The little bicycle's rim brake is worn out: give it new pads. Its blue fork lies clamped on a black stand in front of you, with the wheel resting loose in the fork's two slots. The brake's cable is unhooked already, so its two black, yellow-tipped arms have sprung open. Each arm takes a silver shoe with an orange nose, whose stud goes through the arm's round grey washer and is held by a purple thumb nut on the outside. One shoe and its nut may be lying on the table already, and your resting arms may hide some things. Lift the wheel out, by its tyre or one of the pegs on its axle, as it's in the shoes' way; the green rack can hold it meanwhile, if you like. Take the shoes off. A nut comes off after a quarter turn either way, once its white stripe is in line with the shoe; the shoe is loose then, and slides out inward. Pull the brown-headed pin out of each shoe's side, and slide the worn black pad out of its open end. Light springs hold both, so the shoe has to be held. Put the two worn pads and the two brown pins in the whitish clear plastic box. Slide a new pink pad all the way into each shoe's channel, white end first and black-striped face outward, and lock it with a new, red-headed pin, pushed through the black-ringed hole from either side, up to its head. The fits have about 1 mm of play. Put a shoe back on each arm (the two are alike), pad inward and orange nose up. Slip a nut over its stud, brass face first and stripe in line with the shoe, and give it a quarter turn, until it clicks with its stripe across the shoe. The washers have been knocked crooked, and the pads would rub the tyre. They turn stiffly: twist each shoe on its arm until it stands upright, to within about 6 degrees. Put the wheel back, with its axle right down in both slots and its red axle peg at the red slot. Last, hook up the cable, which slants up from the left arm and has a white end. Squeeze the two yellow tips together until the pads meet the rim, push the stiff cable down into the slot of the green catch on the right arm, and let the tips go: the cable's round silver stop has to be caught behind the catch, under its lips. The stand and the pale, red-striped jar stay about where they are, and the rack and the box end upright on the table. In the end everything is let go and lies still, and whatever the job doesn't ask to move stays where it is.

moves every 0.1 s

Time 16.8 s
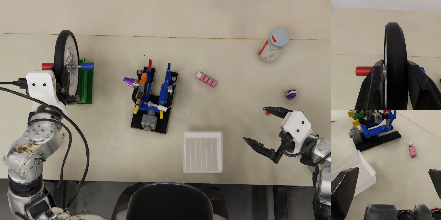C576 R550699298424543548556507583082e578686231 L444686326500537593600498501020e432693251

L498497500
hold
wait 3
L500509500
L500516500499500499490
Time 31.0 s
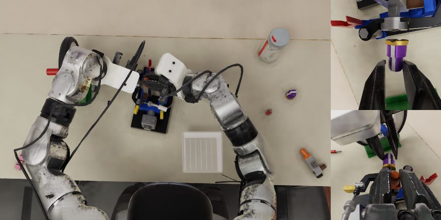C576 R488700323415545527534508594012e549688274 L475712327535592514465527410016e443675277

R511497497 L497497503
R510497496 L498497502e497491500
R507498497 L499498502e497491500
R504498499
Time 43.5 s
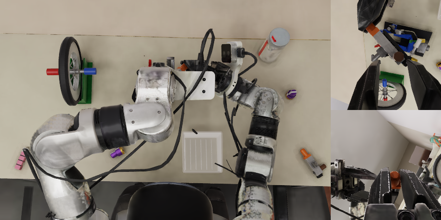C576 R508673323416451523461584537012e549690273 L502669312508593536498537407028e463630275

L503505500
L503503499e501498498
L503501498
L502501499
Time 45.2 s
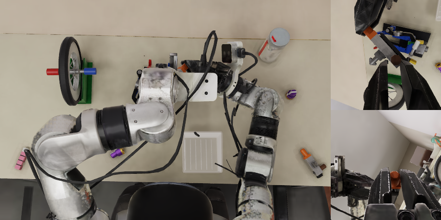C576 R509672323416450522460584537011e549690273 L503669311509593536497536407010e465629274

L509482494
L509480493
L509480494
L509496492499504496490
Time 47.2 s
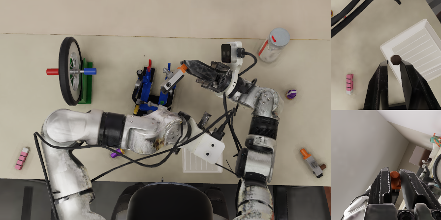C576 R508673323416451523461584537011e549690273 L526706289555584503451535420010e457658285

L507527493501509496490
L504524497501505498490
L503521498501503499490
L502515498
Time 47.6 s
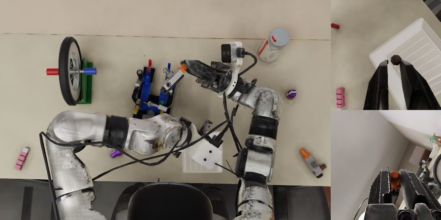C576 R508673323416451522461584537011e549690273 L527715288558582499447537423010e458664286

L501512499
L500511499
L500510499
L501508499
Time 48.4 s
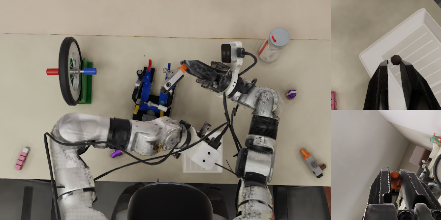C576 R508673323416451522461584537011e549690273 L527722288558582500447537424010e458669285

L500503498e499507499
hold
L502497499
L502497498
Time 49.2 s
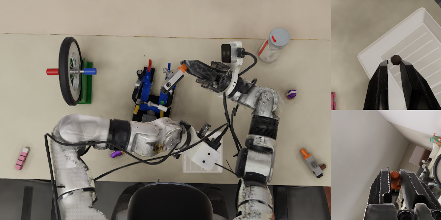C576 R508673323416451522461584537011e549690273 L527722288558582500447537424010e458670285

hold
hold
hold
hold
R501500500 L500500500500500500518
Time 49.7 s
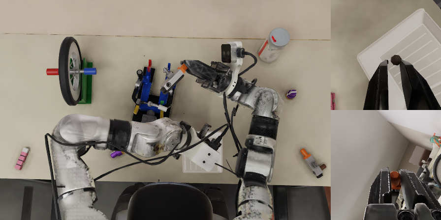C576 R508673323416451523461584537011e549690273 L527722288558582500447537424012e458670285

R501501499 L500500500500500500518
L500485500500500500515
L500471500
L495461500502501499500
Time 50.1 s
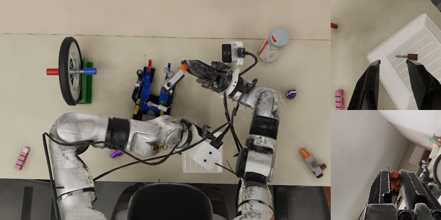C576 R509673323416451523461584538011e549690273 L527715289558581501447539425028e457667285

L490461500504502499500
L491473499503502499500
L486476500506503498500
L478475504511504497500
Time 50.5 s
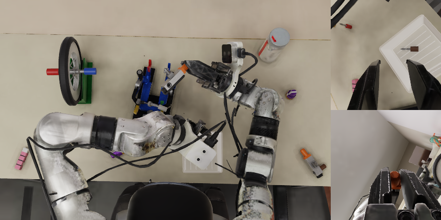C576 R509673323416451522461584537011e549690273 L522705290560580506446545429028e452660283

L478476504512505497500
L480476503514507497500
L478474504515507497500
L480476505514506497500
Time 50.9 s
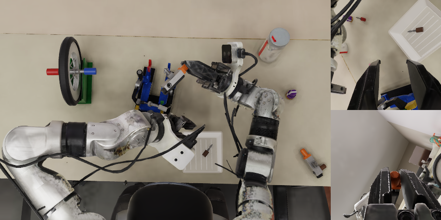C576 R509673323416451523461584537011e549690273 L514696293563576516445559441028e441655276

L480476503514507497500
L478474505516507496500
L480478505514506497500
L482479504515507497500
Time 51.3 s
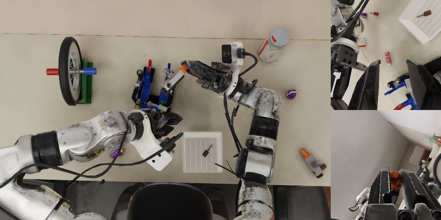C576 R509673323416451522461584537011e549690273 L506687295568569524444571456028e432652267

L480478505516508496500
Re505498500 L477477509519507496500
Re505498500 L481479510520508495500
L484483510521508495500
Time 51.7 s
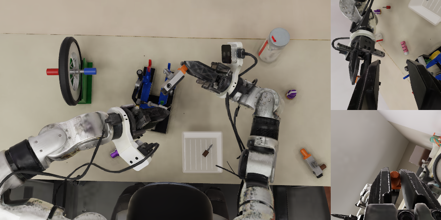C576 R508673322416451522461584537011e550690273 L500679298575558533446582480028e428651258

L486485511520507495500
L491491507513504497500
L493494508513504497500
L492494510515504496500
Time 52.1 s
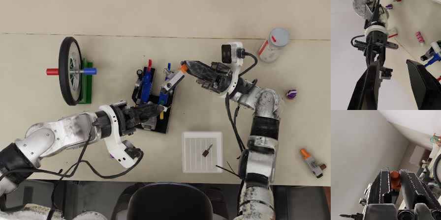C576 R509673323416451522461584537011e550690273 L497676300581547537449586501028e426651254

L492496509511503497500
L493496508511503497500
L494496508512503496500
L493497509512502496500
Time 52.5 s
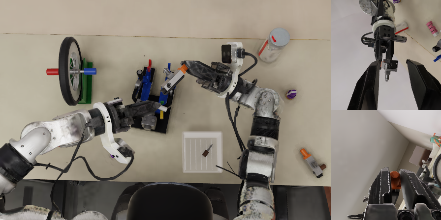C576 R509673323416451522461584537011e550690273 L496674302585537538454587518028e426652253

L493496509512502497500
L492496510512503497500
L492496510513503497500
L493498508508501497500
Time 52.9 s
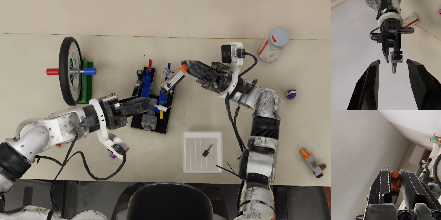C576 R509673323416451522461584537011e550690273 L495673304588528539459585534028e426652253

L495499505503499498500
L496500504
L496500504
L496501504
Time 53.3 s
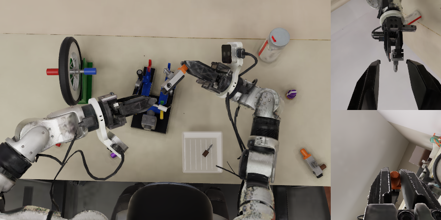C576 R509673323416451522461584537011e550690273 L494672304588526539459584536028e426652253

L497501503
L497501503
L498500502
hold
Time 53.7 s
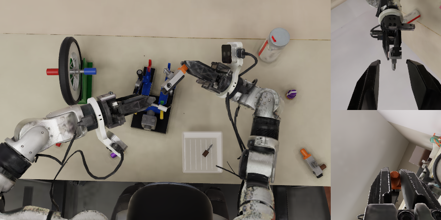C576 R509673323416451522461584537011e550690273 L494672305588526540459584535028e426652253

hold
hold
hold
L505503503
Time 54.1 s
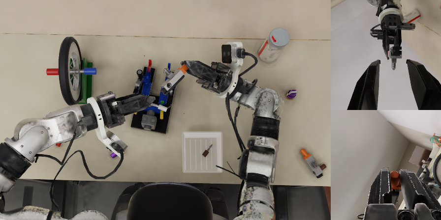C576 R509673323416451522461584537011e550690273 L494672305588526540459585534028e426652253

L509505505501499499500
L511505505
L508504502
L508504501501500500500
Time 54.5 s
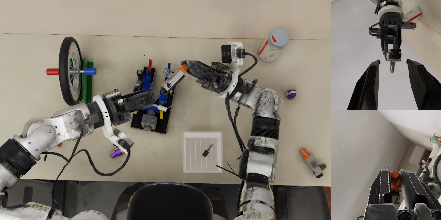C576 R509673323416451522461584537011e550690273 L496674307587524542460585533028e426653256

L508504501
L509504502
L507502501
L506502501
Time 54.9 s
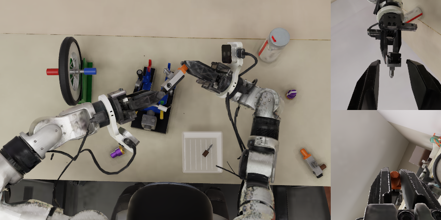C576 R509673323416451522461584537011e550690273 L499675308587524543461586533028e427654258

L506502501
L506501500
L503501500
L502500499
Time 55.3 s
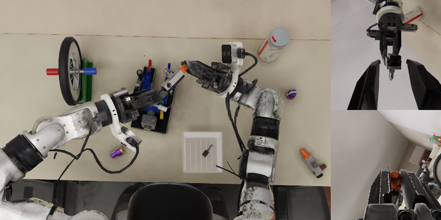C576 R509673323416451522461584537011e550690273 L499675309587524543461586533028e427655259

L502500498
L502500498502501500471
L502500498502501500471
L502500498501501500485
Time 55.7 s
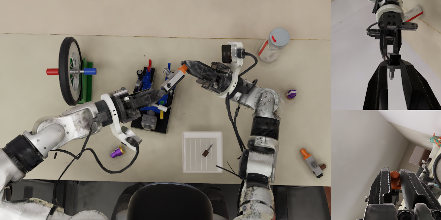C576 R509673323416451523461584537011e550690273 L499675309587523543460586534011e427655259

L502500498500501500490
L502500498500501500490
L502500498500501500490
L501500499
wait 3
L498500497
L496500494
L494499491
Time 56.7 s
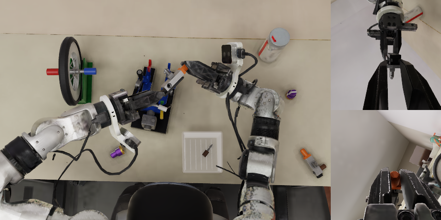C576 R509673323416451522461584537011e550690273 L499675308587523543460585534011e427654257

L493500490
L489500486
L486500482
L485500480
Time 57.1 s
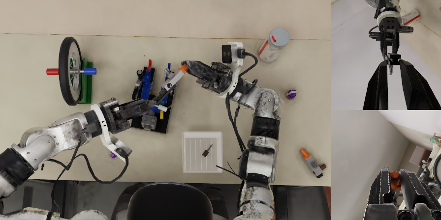C576 R509673323416451522461584537011e550690273 L494675303587524543460585534011e425652250

L485499481
L485499480
L485500481
L501512491495501506490
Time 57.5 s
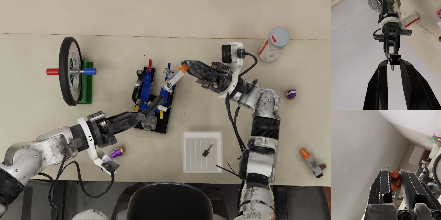C576 R509673323416451523461584537011e550690273 L490675296588524542460585535011e425650244

L517521501491503513490
L528525506489504516490
L527524508490502516490
L514516509493498511490
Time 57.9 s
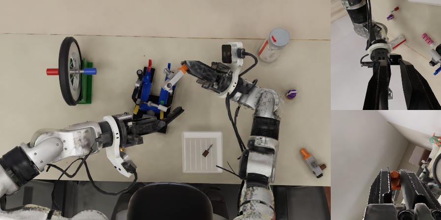C576 R509673323416451523461584537011e550690273 L500684295585544529448580530011e426653255

L514516506493498510490
L518520503492499511490
L519518501493500510490
L517520499492499511490
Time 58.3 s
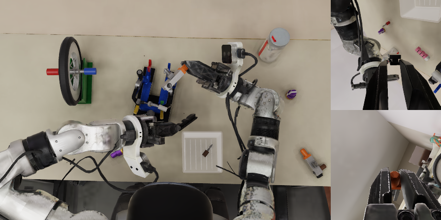C576 R509673323416451523461584537012e550690273 L508690293579557523439574527011e431657266

L520522495491499512490
L520520493492500510490e519514527
L517520491492499511490e519514523
L518519487492501511490
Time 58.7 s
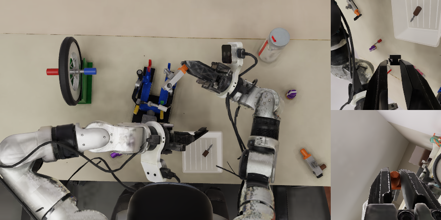C576 R509673323416451523461584537012e550690273 L516698288571569513430567524011e438661275

L518516487492501510490
L514521485491500510490
L513524484491500510490
L512522485492501509490
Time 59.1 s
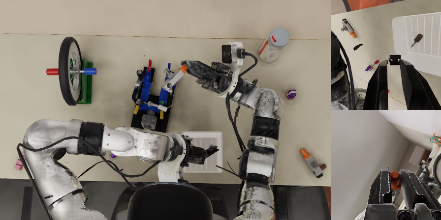C576 R509673323416451523461584537012e550690273 L523705280563578501424561522011e448665282

L506523493495499507490
L502522499498498504490
L500521501499498503490
L501515502
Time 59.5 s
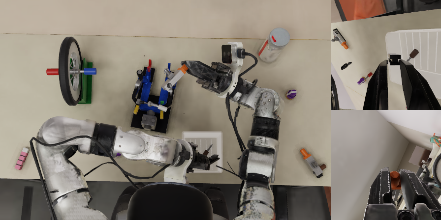C576 R509673323416451523461584537012e550690273 L524712277559581497421558519011e452668283

L500513503
L499511504
L499511504
L499510504
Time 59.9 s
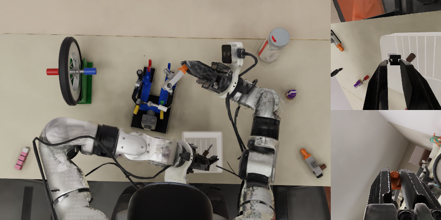C576 R509673323416451523461584537012e550690273 L524715277559581497421558519011e452670283

L499509503
L499509504
L500509503
L500506503
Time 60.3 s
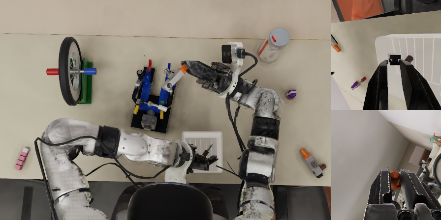C576 R509673323416451523461584537012e550690273 L524718277559581498421558519011e453672283

L499503502
L499501502
L499501502
L499501502
L499501502
L499501502
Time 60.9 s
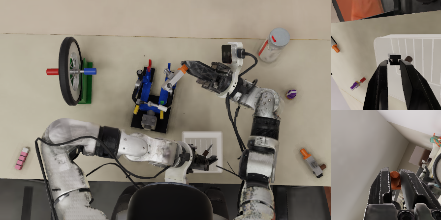C576 R509673323416451523461584537012e550690273 L524719278559581498421558519011e453672283

hold
hold
hold
hold
hold
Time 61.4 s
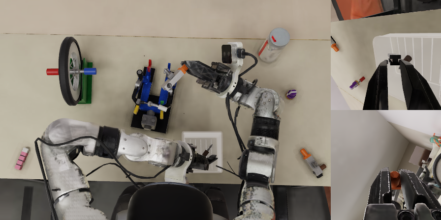C576 R509673323416451523461584537012e550690273 L524719278558581499420558519011e453672283

R503496507503506497490 L500500500500500500518
R506492513505511493490 L500500500500500500518
R509487518506516491490 L500485500500500500517
R512484520505517492490 L500470500500500500506
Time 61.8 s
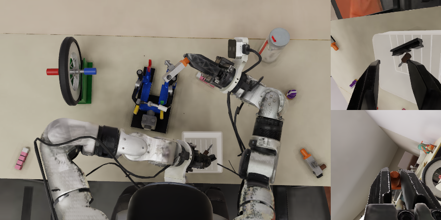C576 R510671327415458531475586545012e550690273 L524717279558582500420557519030e452671283

R510487514504512496490 L501472498
R510488515502512496490 L496475497497497496500
R511485519502515495490 L490475500496494493500
R513481521501519495490 L482479502495490489500
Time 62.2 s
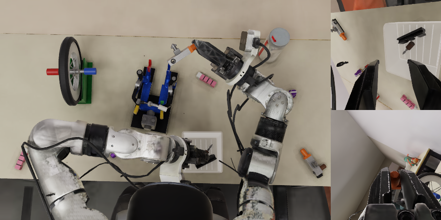C576 R514668334418465545490586549012e550690273 L521708280562579502422561512031e447667281

R513481521501520496490 L479488501494488486500
R512482518500520497490 L476495501494486484500
R512486518498520497490 L478495501495486483500
R508489510499513499490 L478494502496487484500
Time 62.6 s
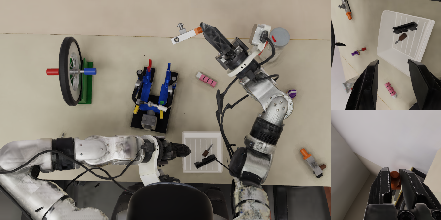C576 R517663340429469563505587549012e546691273 L511707283573567510433574491031e433666270

R506495505500506500490 L478494502495487484500
R502498501 L477495501495486484500
L476496500494486484500
L475497500494485485500
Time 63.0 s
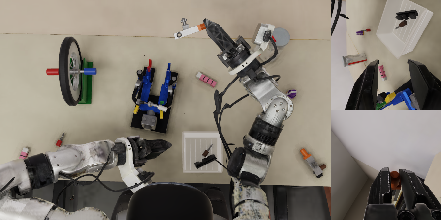C576 R518662341431468565506587549012e545692273 L501706285581554522451583474031e426662257

L473499500493485485500
L471501500492483487500
L470502499492483487500
L470503498491482487500
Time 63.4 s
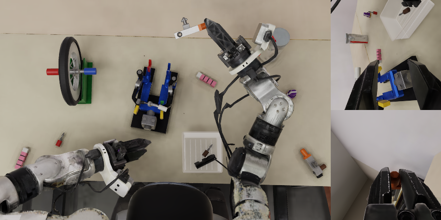C576 R519662341431468565507587549012e546692273 L490706285582544535471587460031e424657249

L468504498490481487500
L467505497489480488500
L466505496489480489500
L466506495489479490500
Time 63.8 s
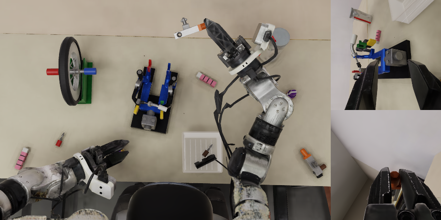C576 R518662341431468565506587549012e546692273 L478708285578538549492584447031e424653245

L465507495489479490500
L464507495489479490500
L463508495489479490500
L462508494488478490500
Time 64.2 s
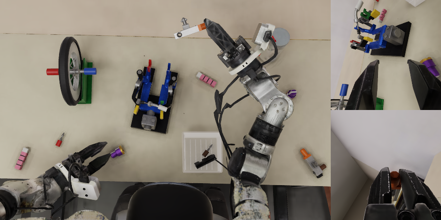C576 R518662341431468565506587549012e546692273 L467709284569536562515578439031e424652243

L462508494488478490500
L461509493488478490500
L459509492488479490500
L459511490487479490500
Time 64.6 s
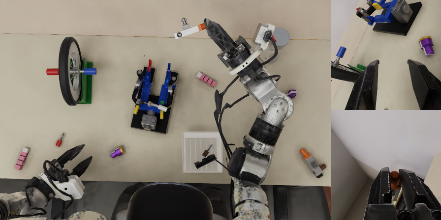C576 R518662341431468565506587549012e546692273 L455712283558537573538566436031e424653243

L458511489486479490500
L458511488486480490500
L457511487486480490500
L457511485485481490500
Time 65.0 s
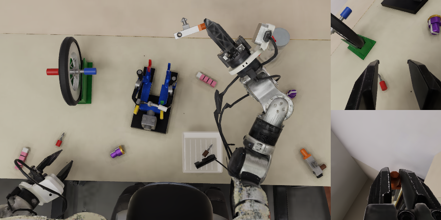C576 R518662341431468565506587549012e546692273 L442715280547542578560550437031e423657243

L456511484485481490500
L456511484485482490500
L456511484486482490500
L454510483486482491500e498512488
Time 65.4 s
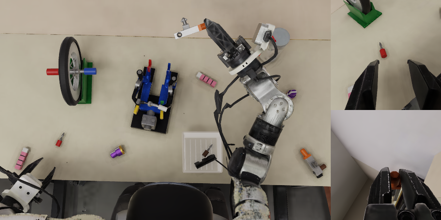C576 R518662341431468565506587549012e546692273 L430720275539551576577527442031e422663242

L452508484487482492500
L454503492490482493500
L460504491491484494500
L467506488490487495500
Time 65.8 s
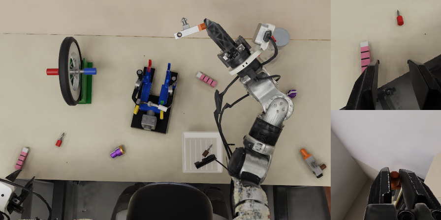C576 R518662341431468565506587549012e546692273 L417724269531560574589510455031e422664238

L478500499497493498500
L483497509501495498500
L484500500497495498500
L483503494495495499500
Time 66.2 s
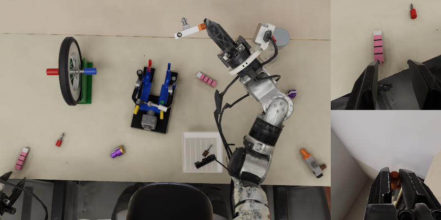C576 R518662341431468565506587549012e546692273 L412724270528560575592504461031e422664233

L485501497496496499500
L485503493495496500500
L486503492495495500500
L486503492495495500500
